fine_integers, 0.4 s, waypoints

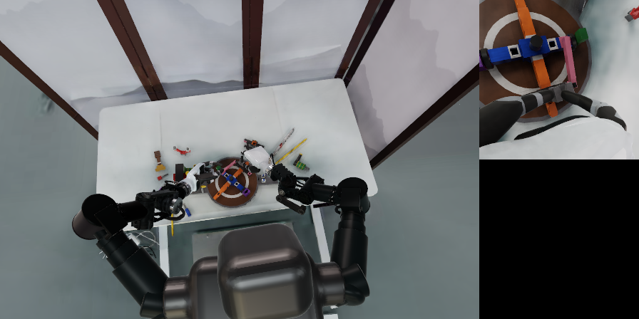R 464 -11 98, 1 55 -84, 86 42 29, 7, tips -28 136 181, -33 162 188, -34 130 137, -57 133 135, -75 133 133. L 409 70 220, 25 -97 6, 83 18 -52, 25, tips 47 129 181, 54 170 189, 48 129 136, 70 130 131, 89 132 128. Camera 40 19 1244, 36 -2 -93, -8 -100 -2
46408,-1149,9782,-13720,-24144,-7316,734,-2830,13604,18063,-3343,16150,18829,-3436,13029,13714,-5705,13260,13540,-7538,13263,13332,40875,7018,21984,6390,15815,-14635,2482,4715,12903,18130,5380,16961,18942,4791,12907,13563,6956,13015,13106,8860,13211,12809

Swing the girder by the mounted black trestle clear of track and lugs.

46764,-4,9461,-13617,-24140,-7153,545,-2835,13594,18069,-3348,16171,18838,-3436,13029,13714,-5705,13260,13540,-7538,13263,13332,40868,7020,21955,6393,15802,-14637,2703,4705,12938,18113,5369,16903,18929,4791,12907,13563,6949,13018,13090,8860,13211,12809
